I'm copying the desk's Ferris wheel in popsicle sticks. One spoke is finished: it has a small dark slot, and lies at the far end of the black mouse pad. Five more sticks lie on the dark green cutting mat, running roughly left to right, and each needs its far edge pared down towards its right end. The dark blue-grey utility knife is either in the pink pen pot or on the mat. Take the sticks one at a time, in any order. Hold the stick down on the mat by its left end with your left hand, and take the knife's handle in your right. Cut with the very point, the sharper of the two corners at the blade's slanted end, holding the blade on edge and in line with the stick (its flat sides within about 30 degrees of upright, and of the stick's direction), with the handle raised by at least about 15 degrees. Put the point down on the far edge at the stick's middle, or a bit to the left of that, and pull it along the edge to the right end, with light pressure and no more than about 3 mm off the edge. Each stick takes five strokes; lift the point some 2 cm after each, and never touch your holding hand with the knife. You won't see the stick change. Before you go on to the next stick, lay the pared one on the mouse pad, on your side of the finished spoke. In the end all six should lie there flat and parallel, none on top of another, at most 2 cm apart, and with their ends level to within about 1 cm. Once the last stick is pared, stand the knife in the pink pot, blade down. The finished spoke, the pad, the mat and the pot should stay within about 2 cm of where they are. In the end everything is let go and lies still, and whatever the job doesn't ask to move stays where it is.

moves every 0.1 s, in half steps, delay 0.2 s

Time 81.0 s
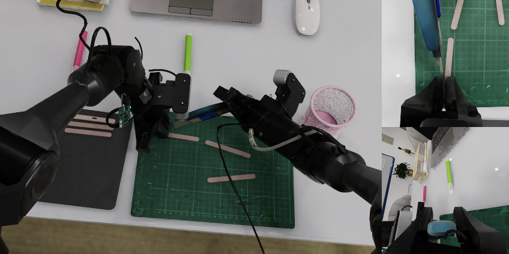C565 R526691352444545570555583491029 L497710345532594493488496401000

R498510500 L487554477486500507500
R498506498 L487554477486500507500
L485554477486500507500
L485554477484500507500
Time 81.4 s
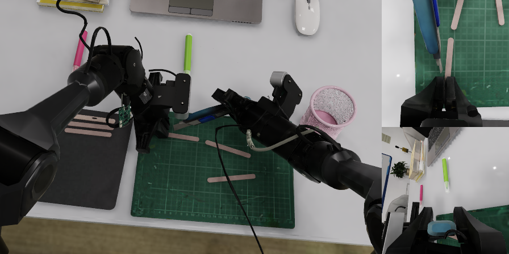C565 R525693353444546569556582490029 L497710345532594493488496401000

L487554477484500507500
L487554477486500507500
L485554477486500507500
L485554477486500507500
L485554477484500507500
L485554477484500507500
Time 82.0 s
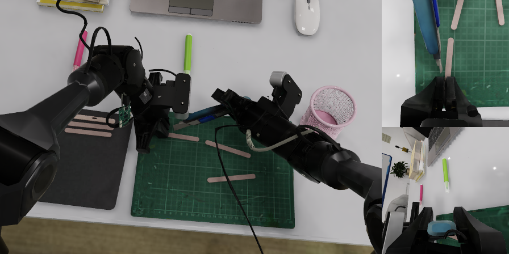C565 R525693353444546569556582490029 L497710345532594493488496401000

L487554477486500507500
R498500498 L485554477486500507500
L485554477484500507500
L487554477484500507500
R502506498496500500490 L487554477486500507500
R502512500 L485554477486500507500
R502512496 L485554477484500507500
R502510494496498498490 L487554477484500507500
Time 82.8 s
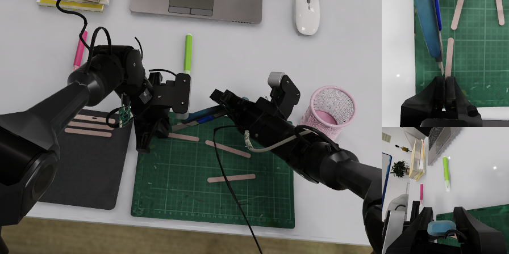C565 R524694352444547568556582490029 L497710345532594493488496401000

R510506492496500498490 L487554477486500507500
R517508487 L485554477486500507500
R535510484494506498490 L485554477484500507500
R551510479494510496490 L487554477484500507500
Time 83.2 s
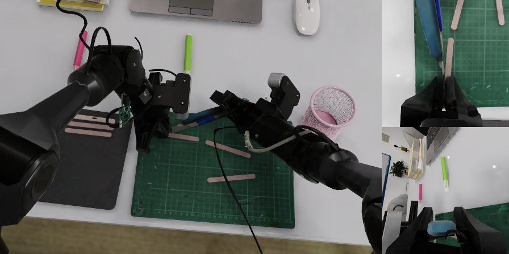C565 R525694352444547568556582489029 L497710345532594493488496401000

R561510477494512496490 L485554477486500507500
R563510477494514496490 L485554477486500507500
R563510479494514496490 L485554477486500507500
R563510481494514496490 L485554477486500507500
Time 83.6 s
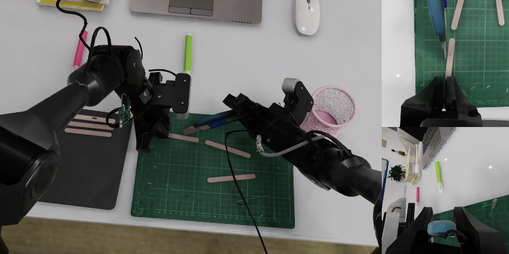C565 R532695350448549570555582484029 L497710345532594493489496401000

R549490483500510498490 L485554477484500507500
R531468486506506498490 L485554477486500507500
R494450494512496499490 L485554477486500507500
R462442502516488501490 L485554477484500507500
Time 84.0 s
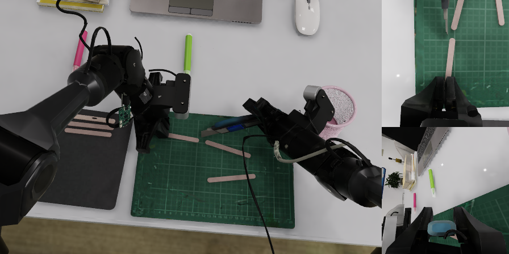C565 R540693348453550573554581479029 L497710345532594493489496401000

R433468513512482501490 L485554477484500507500
R413490524508480502490 L485554477486500507500
R425518524500482500490 L485554477486500507500
R447538521494488498490 L485554477484500507500
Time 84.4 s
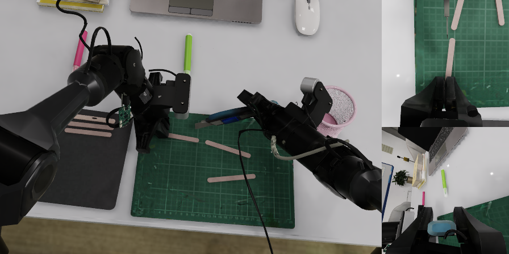C565 R534686349449544574555583489029 L497710345532594493489496401000

R471538514492494498490 L485554477484500507500
R484530509494498498490 L485554477484500507500
R492520504 L485554477486500507500
R496514504498498500490 L485554477486500507500
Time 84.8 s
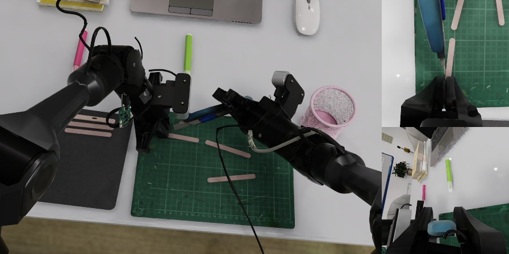C565 R525691352444546569556582491029 L497710345532594493489496401000

R498506506 L485554477484500507500
R498500506 L485554477484500507500
R498498504 L485554477486500507500
L485554477486500507500
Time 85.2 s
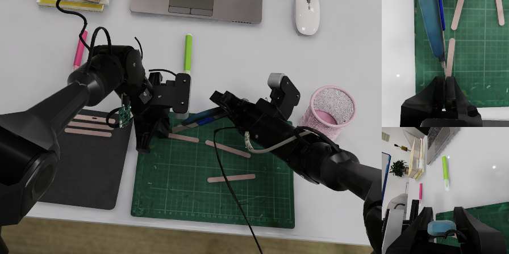C565 R524694352444547568556582490029 L497710345532594493489496401000

L485554477484500507500
L485554477484500507500
L485554477486500507500
L485554477486500507500
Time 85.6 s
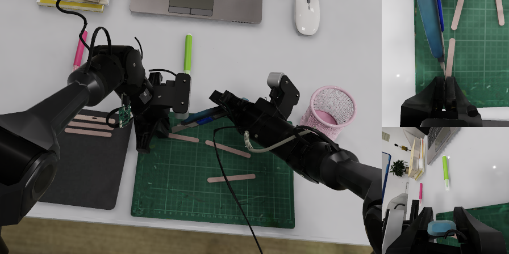C565 R524694352444547568556582490029 L497710345532594493489496401000

L485554477484500507500
R504498502 L485554477484500507500
R506498502500502500490 L485554477486500507500
R506498502 L485554477486500507500
L485554477484500507500
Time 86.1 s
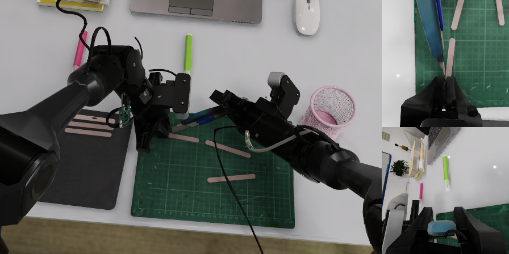C565 R525694352443547568556582490029 L497710345532594493489496401000

R502504500 L485554477484500507500
R500510500498502500490 L485554477486500507500
R502510498 L485554477486500507500
R502508494496500498490 L485554477484500507500
R509508490496502498490 L485554477484500507500
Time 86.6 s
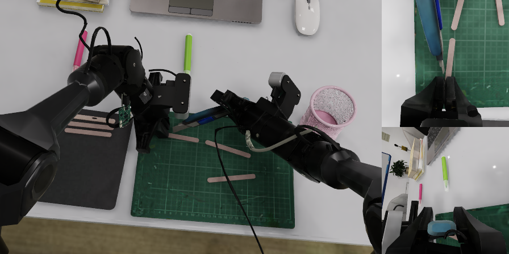C565 R525694353444547568556582489029 L497710345532594493489496401000

R517508487 L485554477486500507500
R537508482494508496490 L485554477486500507500
R555510475494512496490 L485554477484500507500
R563510473492514494490 L485554477484500507500
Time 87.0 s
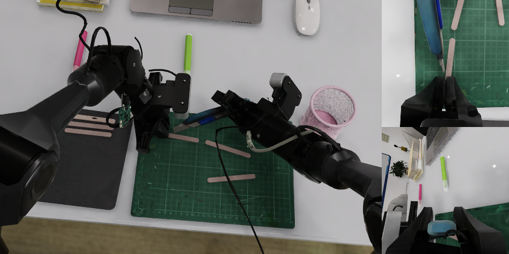C565 R526695352444548568555582488029 L497710345533594493489496401000

R565510475494514494490 L485554477486500507500
R563510477494514494490 L485554477486500507500
R561512477494514496490 L485554477484500507500
R545490478500510496490 L485554477484500507500
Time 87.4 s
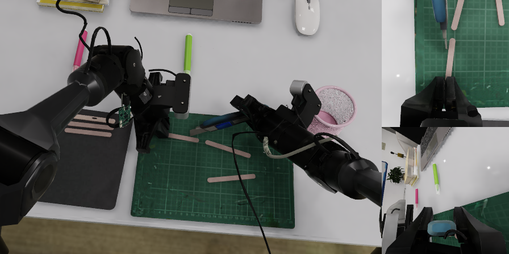C565 R535695349449550571555582482029 L497710345533594493489496401000

R527468479506506498490 L485554477486500509500
R515456481510504497490 L493518490494500502500
R511456481510502497490 L502484502504500498500
R509478484 L502486500504504498514
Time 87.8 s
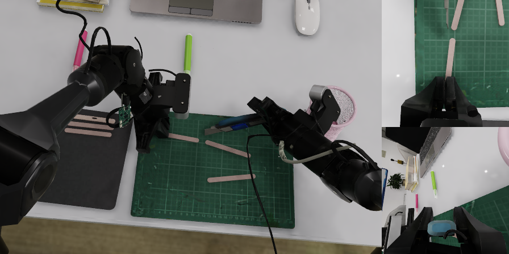C565 R542690347453548574553582481029 L497710345533594493489496401000

R509498488 L504488496504508498512
R507512490 L505494490504512500520
R507516490 L507498488502514500512
R505514490 L503500488500510500506
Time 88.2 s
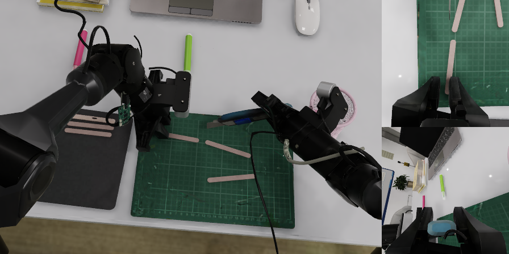C565 R542684346453543577553583485029 L498708345533594494487498401015

R505514490 L500502492500506500500
R504512494 L498502494
R502508496 L498502494
L498504492
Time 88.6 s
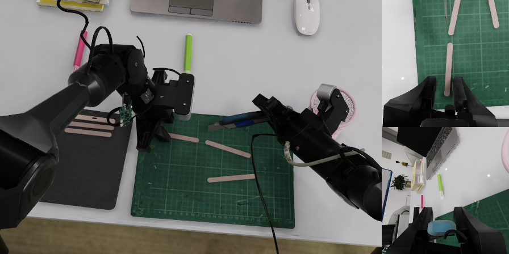C565 R543685346454545577554583484029 L499708345533594494483500401023

L498504494
L500502496
L500502498
hold
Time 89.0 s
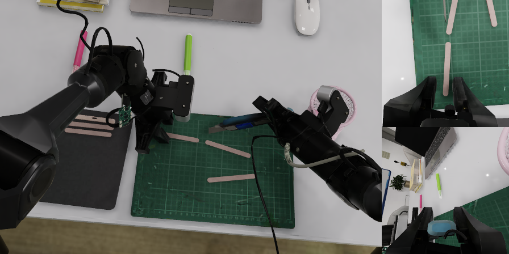C565 R543686345454546576554582483029 L498708344533594494482500402023

L502508498498500500500
L502514496496500502500
L500522496494500502500
L500530494492500502500
L498532496492500502500
L498530496492500502500
L500524498494498502500
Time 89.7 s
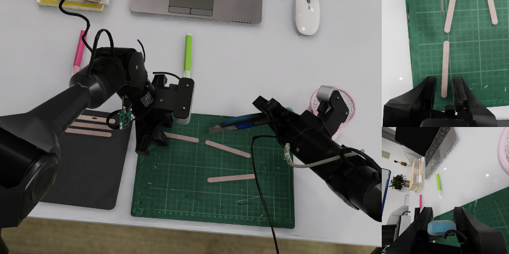C565 R543686345454546576555582483029 L498710343532594492482498402023

L500524498
L498524496494498502477
L498524496494500502477
L498524494494500502491
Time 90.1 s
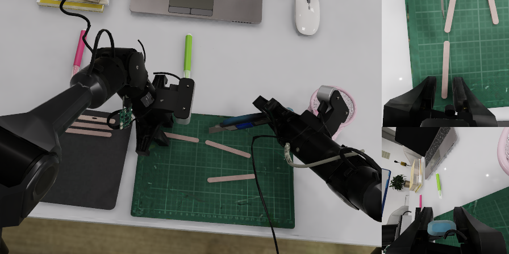C565 R543686345454546576554582483029 L498710344533594492482498402016

L498524492492500502493
L498522492492500502493
L496520492494500502493
R504494498502500500490 L498506496498500502493
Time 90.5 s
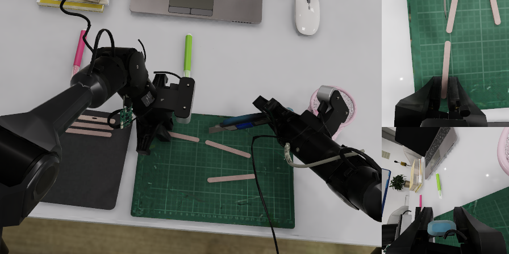C565 R543686345454546576554582483029 L499710344533594493482499402008

R506490496504502502490 L500494500500500500493
R520482491508504502490 L502476502504500498493
R533474486510508501490 L504460504508500496493
R545472482512510501490 L486446503508498496493
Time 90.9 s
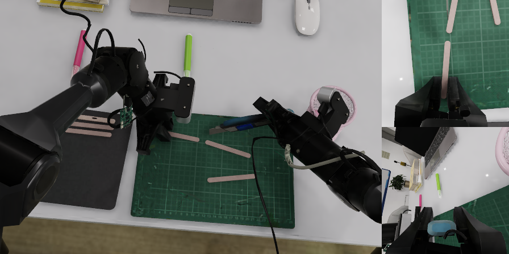C565 R543686344455546577555582483029 L499710344533594492482498402008

R551476479510512499490 L470434500506498498493
R551484481508512500490 L432444493502496498493
R547490482508512500490 L397462491500494500493
R539500486504510502490 L377480490498492502493
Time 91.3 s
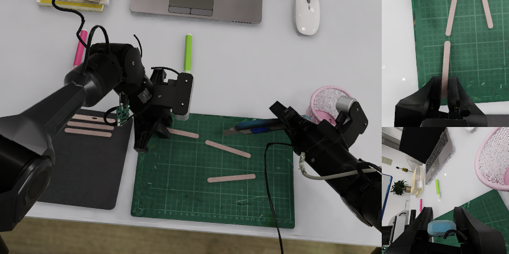C565 R551683341460543581554582483029 L497705344534594495482501402008

R533506488502508502490 L375488488498492500493
R520510495 L379492486498492500493
R510512497498502502490 L379494484498494500493
R502510502 L395504487498494500493
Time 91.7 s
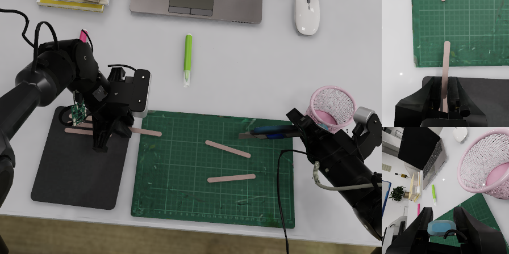C565 R557684338465543584554582481029 L478702342533594495487499401008

R500510502 L407512487
R500510502 L435520487
R500508502 L455522490
R498506502 L472516497
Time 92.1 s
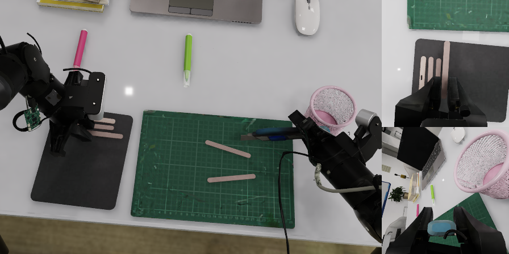C565 R558684337466543584554582480029 L460704340533594495491498400008

R498506502 L482512499
R498506502 L490506497
R498506502 L492506496
L494504496
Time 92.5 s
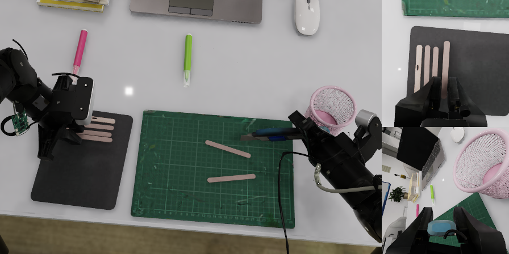C565 R558685337466543584553582480029 L456706340533594496490499400008

L496504496
L496504496
L496504496
L496504496
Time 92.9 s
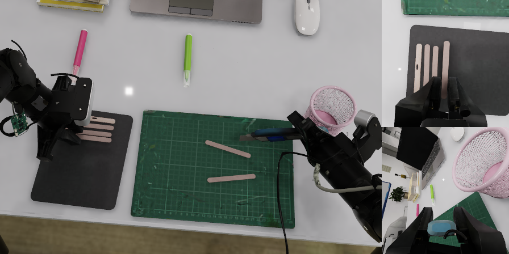C565 R558685338465543583553583480029 L456706340533594496490499400008

L498502496
hold
hold
hold
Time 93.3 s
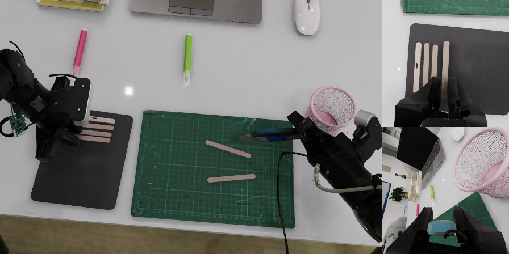C565 R558685338465543583553583480029 L455706339534594496491499400008

L500506500
L500510504
L500514506500502500493
L498516508
L499512510
L498508508
L500504508
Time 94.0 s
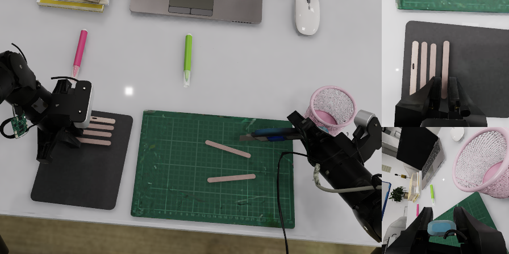C565 R558685338465543583553583480029 L455709339534594494490497401008

L500502506
L500500504
L500498504
L500498504
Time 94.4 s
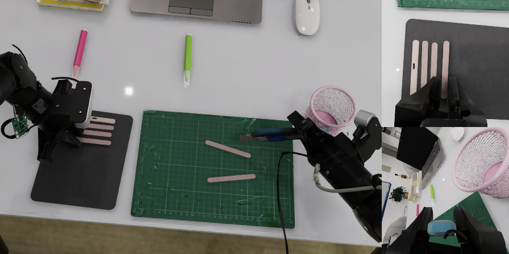C565 R558685338465543583553583480029 L455710340534594494490498401008

L500498504
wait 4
L500500502502502500514
L500498502502502500510
L500500500502500500506
hold
hold
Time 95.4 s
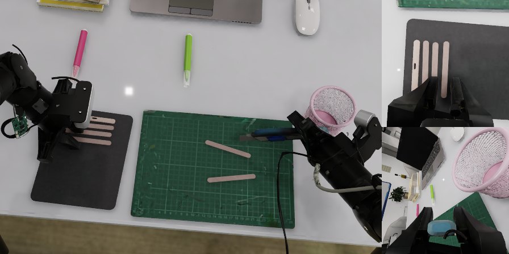C565 R558685338465543583553583480029 L455710340534594495489499401017

hold
hold
hold
L500492498
L500486500
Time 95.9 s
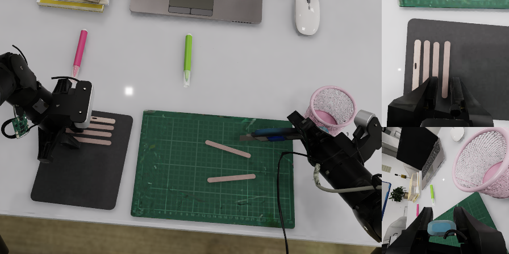C565 R558685338465543583553583480029 L455710340534594496490499401017

L522468499498504500500
L546450498
L588452498498510500500
L622462496500512500500
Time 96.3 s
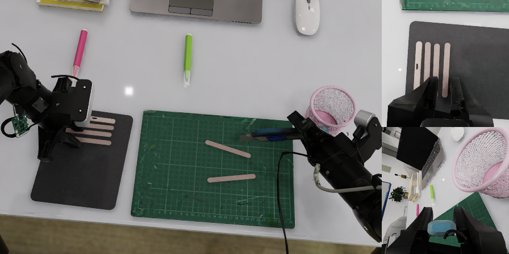C565 R558685338465543583553583480029 L457708341534594496490499401017

L642474493500514500493
L648484494500514500493
L646492495498514502494
L644492497498514502500
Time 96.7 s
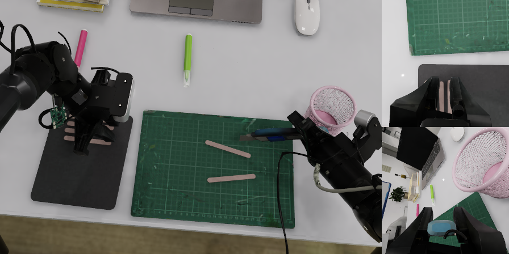C565 R558685338465543583553583480029 L476701341535594495482501402013

L644490497502512500500
L646488499504510500500
L634494499506508498493
L624500500508506498493
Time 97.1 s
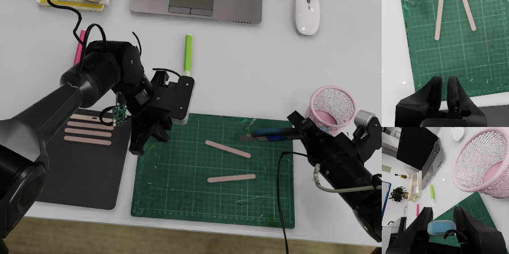C565 R558685338465543583553583480029 L501701340534594491474501403007

L588510502506502498500
L562512505
L536506508
L525498511506500500500
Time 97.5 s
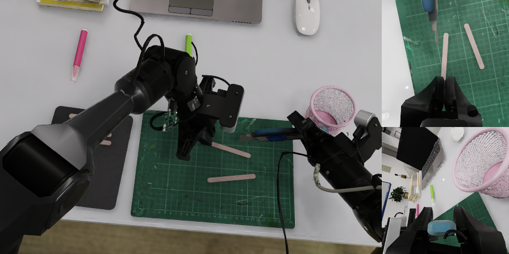C565 R558685338465543583553583480029 L520705339534594491470501405000

L517488511506500498500
L512482509506500498500
L510478507506500498500
L510478507506500498500
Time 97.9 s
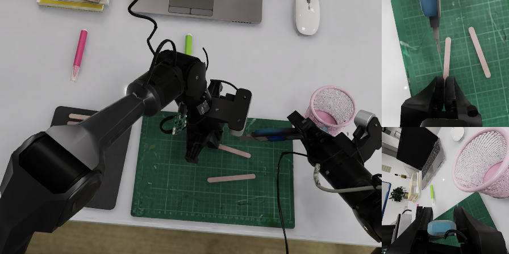C565 R558685338465543583553583480029 L522708339533594490470500405000

L508478508506500498500
L508480508506500498500
L506482506506500498500
L504486504
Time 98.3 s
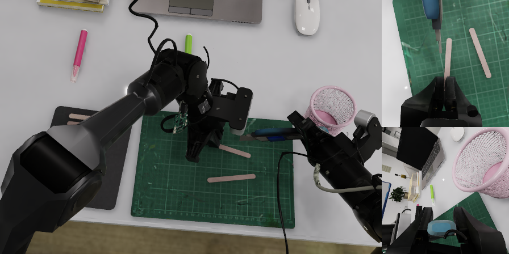C565 R558685338465543583553583480029 L523707339533594490470501405000

L504488502
L502490504
L502492504
L500496502
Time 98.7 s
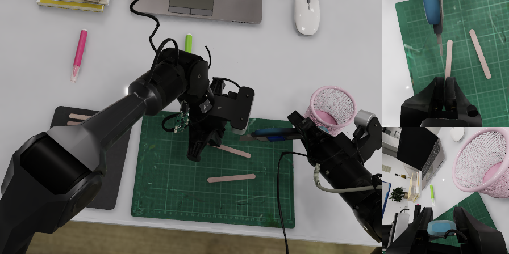C565 R558685338465543583553583480029 L523706340533594491470502405000

hold
hold
hold
hold
